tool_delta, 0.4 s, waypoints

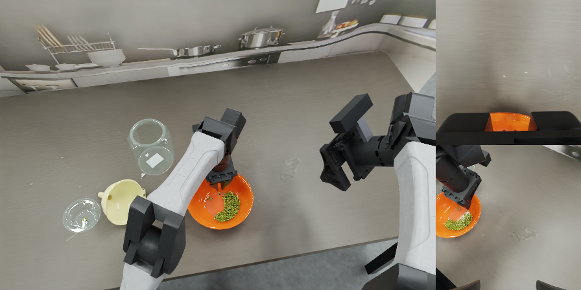R 257 611 368, -47 74 48, 70 -1 71, 74. L 3 789 414, -5 98 21, 97 0 23, 11. Camera 824, 0 82 58, 100 0 0

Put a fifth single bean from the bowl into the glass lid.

R501500500500500500500 L495497510499496504500
